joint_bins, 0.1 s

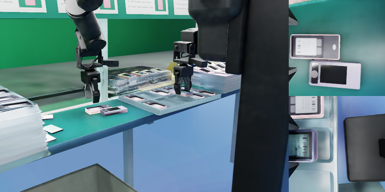R joints -37 -41 86 -122 52 -3 85, 206 -61 54, 0 1 -100, 7 100 1, 52. L joints -73 68 -110 -108 2 30 -51, 370 342 58, 1 -2 -100, -98 17 -1, 72. Camera -628 980 384, 70 -66 -26, -69 -73 0

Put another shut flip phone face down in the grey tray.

129 129 129 131 129 127 126 91 130 127 129 137 133 117 130 173
